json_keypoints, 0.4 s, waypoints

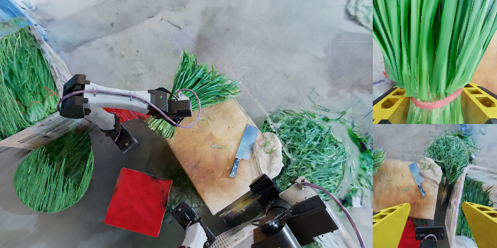R 276 -325 311, 51 -2 -86, 0 -100 3, 94. L 247 133 97, 26 11 -96, 19 -98 -6, 53. Camera 105 -113 898, 19 21 -96, 75 -66 0
{"right": {"points": [214.7, -321.9, 414.9, 275.4, -267.4, 309.9, 275.7, -381.7, 313.0]}, "left": {"points": [215.7, 119.6, 212.1, 253.6, 97.0, 94.7, 240.0, 168.3, 99.1]}}

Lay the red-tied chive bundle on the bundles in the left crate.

{"left": {"points": [222.9, 125.4, 235.4, 272.5, 122.8, 124.8, 265.1, 155.6, 125.9]}}
